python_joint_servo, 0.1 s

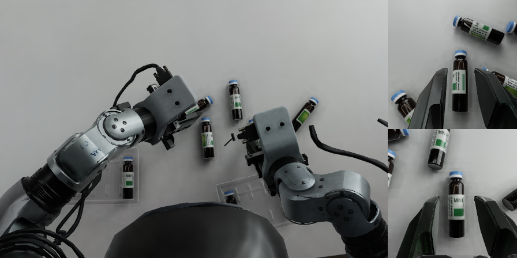R joints -11 -25 10 -41 78 73 -57, 216 -109 30, 59 12 -80, 20 -98 -1, 33. L joints -45 44 -43 -14 -41 45 -15, 278 1 35, 33 -69 -65, -90 -44 1, 27. Camera 118 11 723, 18 -1 -98, -8 -100 0
right.servo_j([-0.199, -0.436, 0.172, -0.719, 1.363, 1.266, -0.994])
right.gripper.move(0.033)
left.servo_j([-0.777, 0.762, -0.759, -0.251, -0.712, 0.784, -0.266])
left.gripper.move(0.027)

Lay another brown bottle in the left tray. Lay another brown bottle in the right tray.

right.servo_j([-0.166, -0.472, 0.257, -0.686, 1.198, 1.164, -0.854])
right.gripper.move(0.031)
left.servo_j([-0.752, 0.744, -0.797, -0.180, -0.654, 0.701, -0.289])
left.gripper.move(0.026)
